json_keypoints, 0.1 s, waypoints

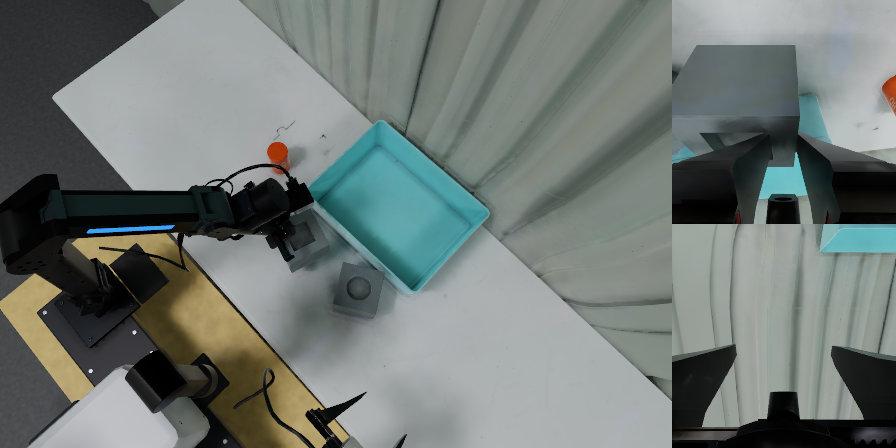R 251 -253 252, 100 2 -8, -2 100 -1, 85. L 370 128 128, 45 -11 -88, 24 97 1, 20. Camera 239 -163 1101, 20 22 -96, 74 -67 0
{"right": {"points": [131.8, -255.3, 261.7, 252.5, -305.4, 252.3, 250.3, -200.5, 251.3]}, "left": {"points": [315.8, 140.9, 233.9, 375.2, 147.4, 127.9, 365.4, 108.3, 127.7]}}

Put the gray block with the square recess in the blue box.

{"left": {"points": [316.5, 140.4, 273.4, 375.5, 134.7, 168.5, 370.2, 115.4, 168.5]}}
